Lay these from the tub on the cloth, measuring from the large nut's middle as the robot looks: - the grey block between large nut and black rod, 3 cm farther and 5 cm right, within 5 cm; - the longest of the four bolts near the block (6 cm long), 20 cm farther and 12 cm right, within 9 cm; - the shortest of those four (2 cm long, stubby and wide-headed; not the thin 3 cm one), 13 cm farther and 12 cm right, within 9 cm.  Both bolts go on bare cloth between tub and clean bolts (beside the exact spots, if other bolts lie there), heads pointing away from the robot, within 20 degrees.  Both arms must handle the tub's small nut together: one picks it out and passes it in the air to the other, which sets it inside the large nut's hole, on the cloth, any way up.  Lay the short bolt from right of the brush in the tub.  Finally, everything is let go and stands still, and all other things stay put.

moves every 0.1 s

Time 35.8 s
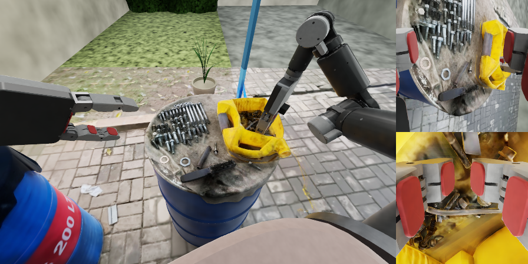C546 R569636379489599502433494426027e603571337 L444587346555560557564425517106e380573251 E476547

hold
hold
hold
hold
hold
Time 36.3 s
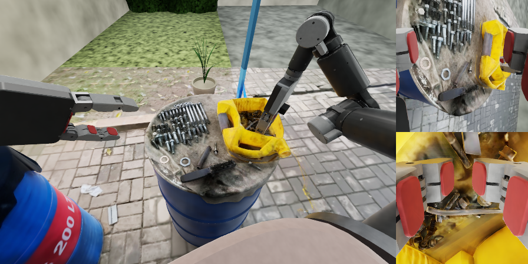C546 R569636379489599502433494426025e603571337 L444587346555560557564425517106e380573251 E476547

hold
hold
hold
hold
hold
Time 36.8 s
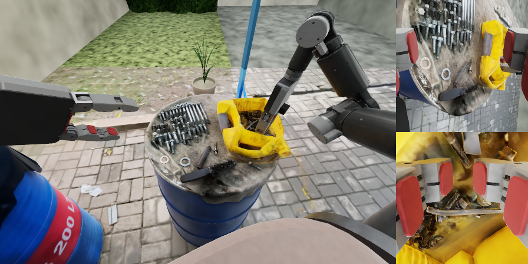C546 R569636379489599502433494426029e603571337 L444587346555560557564425517106e380573251 E476547

hold
hold
hold
hold
hold
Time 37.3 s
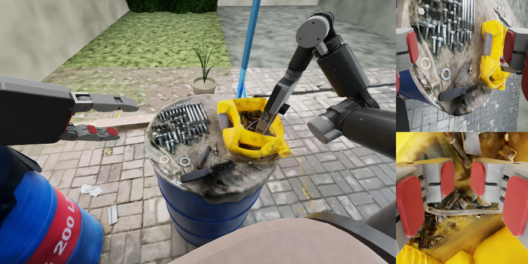C546 R569636379489599502433494426025e603571337 L444587346555560557564425517106e380573251 E476547

hold
hold
hold
hold
hold
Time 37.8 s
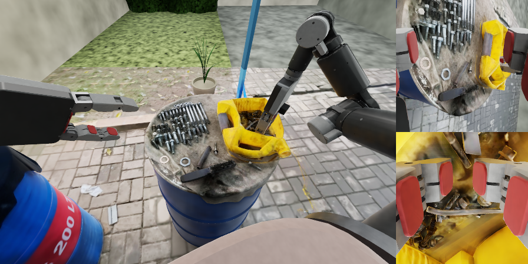C546 R569636379489599502433494426029e603571337 L444587346555560557564425517106e380573251 E476547

hold
hold
hold
hold
hold
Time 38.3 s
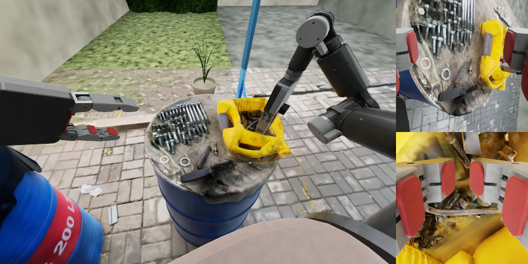C546 R569636379489599502433494426026e603571337 L444587346555560557564425517106e380573251 E476547

hold
hold
hold
hold
hold
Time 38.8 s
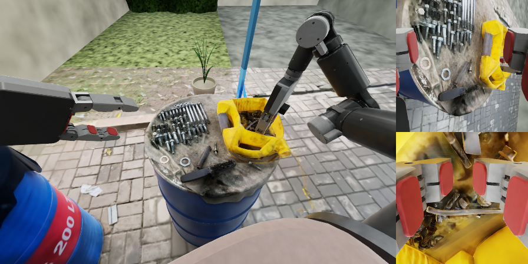C546 R569636379489599502433494426027e603571337 L444587346555560557564425517106e380573251 E476547

hold
hold
hold
hold
hold
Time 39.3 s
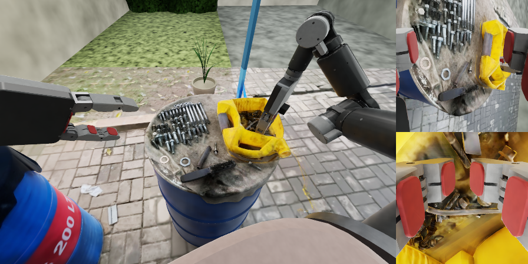C546 R569636379489599502433494426026e603571337 L444587346555560557564425517106e380573251 E476547

hold
hold
hold
hold
hold
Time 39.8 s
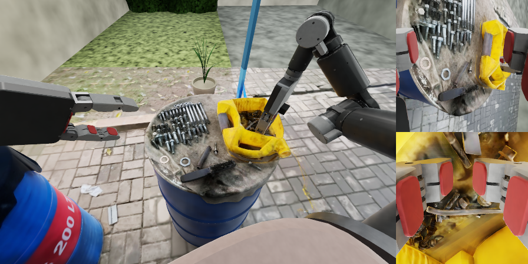C546 R569636379489599502433494426027e603571337 L444587346555560557564425517106e380573251 E476547

hold
hold
hold
hold
hold
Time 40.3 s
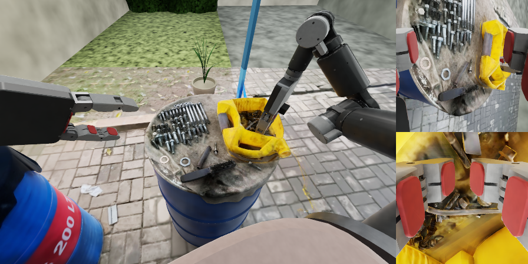C546 R569636379489599502433494426024e603571337 L444587346555560557564425517106e380573251 E476547

hold
hold
hold
hold
hold
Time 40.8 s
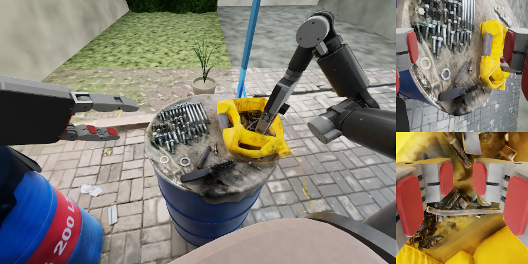C546 R569636379489599502433494426026e603571337 L444587346555560557564425517106e380573251 E476547

hold
hold
hold
hold
hold
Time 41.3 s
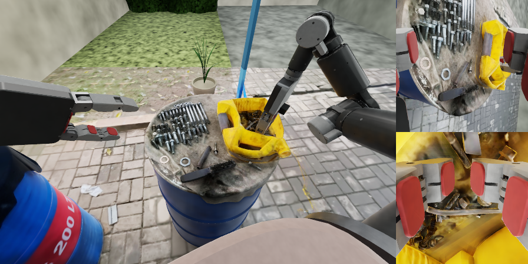C546 R569636379489599502433494426027e603571337 L444587346555560557564425517106e380573251 E476547

hold
hold
hold
hold
hold
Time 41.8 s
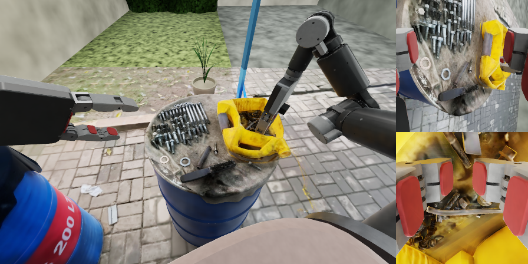C546 R569636379489599502433494426026e603571337 L444587346555560557564425517106e380573251 E476547

hold
hold
hold
hold
hold
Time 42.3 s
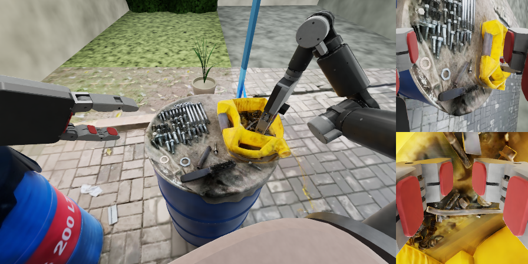C546 R569636379489599502433494426029e603571337 L444587346555560557564425517106e380573251 E476547

hold
hold
hold
hold
hold
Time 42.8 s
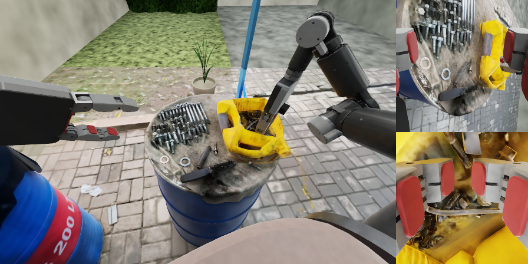C546 R569636379489599502433494426026e603571337 L444587346555560557564425517106e380573251 E476547

hold
hold
hold
hold
hold
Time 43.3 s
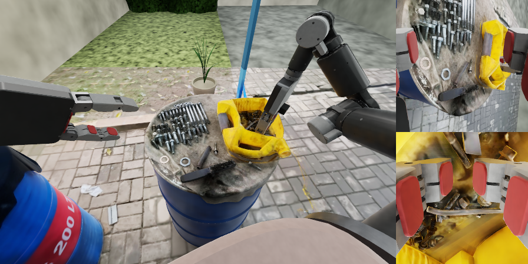C546 R569636379489599502433494426029e603571337 L444587346555560557564425517106e380573251 E476547

hold
hold
hold
hold
hold
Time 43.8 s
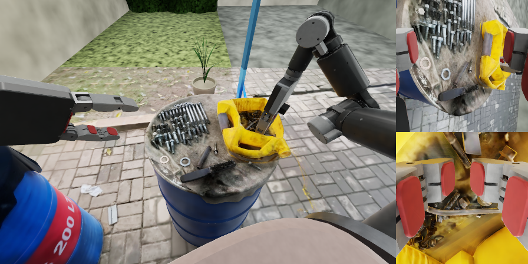C546 R569636379489599502433494426026e603571337 L444587346555560557564425517106e380573251 E476547

hold
hold
hold
hold
hold
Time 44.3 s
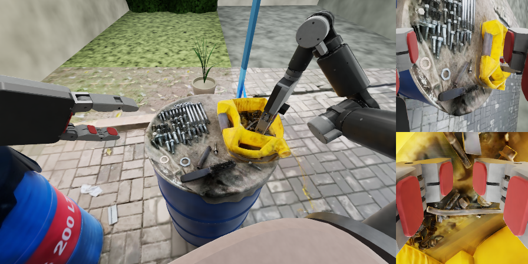C546 R569636379489599502433494426028e603571337 L444587346555560557564425517106e380573251 E476547

hold
R500500501500500498500
R501500502
R500500502501500498500
R501501502501499497500
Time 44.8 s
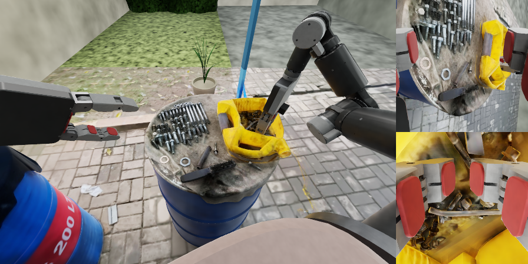C546 R569637380492600503433496426026e602571337 L444587346555560557564425517106e380573251 E476547

R500501502500498498500
R500502502499498498500
R501502501500498498500
R500501501500495497496
R499501502500492496494
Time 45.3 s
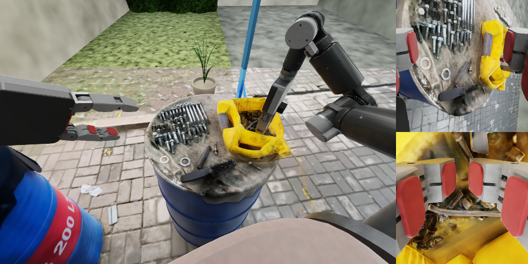C546 R569637380495600502438499421020e600569338 L444587346555560557564425517106e380573251 E476547

R500501502500493497500
R500501502499493498490
R499502501499493498489
R499502501499493497505
R499501502500495498500
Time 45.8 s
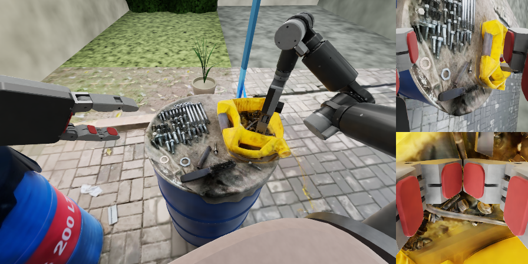C546 R569638381499600500449500414008e598567339 L444587346555560557564425517106e380573251 E476547

hold
R500501501500498500500
hold
hold
hold
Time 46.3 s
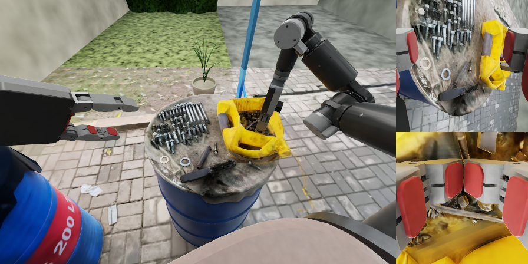C546 R568638381499600501451500413009e598566339 L444587346555560557564425517106e380573251 E476547

hold
R500495500
R500491500
R500493499501500501500
R500496498501500502500
R501498499
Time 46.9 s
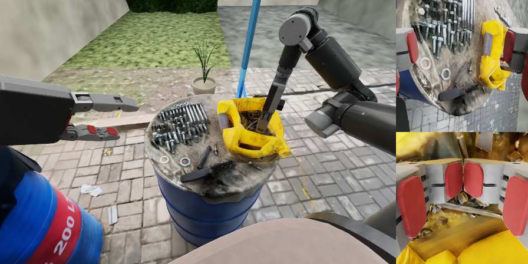C546 R568635381497600502451500413009e599566339 L444587346555560557564425517106e380573251 E476547

hold
hold
hold
R500502500500500500517
R500503499500500500517
R500503499500500500505
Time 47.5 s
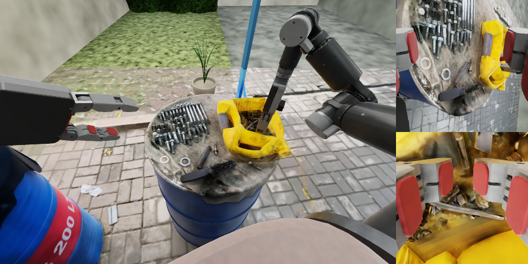C546 R568636381497600502451500413025e599566339 L444587346555560557564425517106e380573251 E476547

R500503500
R500504500
R500503500
R500503500
R500502500
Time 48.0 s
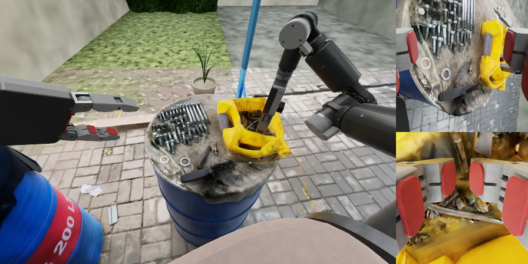C546 R569637380498600501451500413024e599568338 L444587346555560557564425517106e380573251 E476547

R500502500
R500503500
R500503500
R500502500
R500502501500499499500
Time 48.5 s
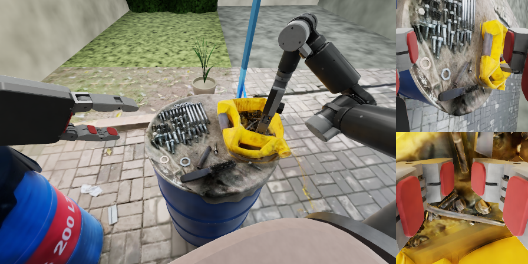C546 R569638380498600501451500413025e600568338 L444587346555560557564425517106e380573251 E476547

R500502501499498498500
R500502500499495499485
R499502500500493499486
R499502501500494499500
R500501501500497500500
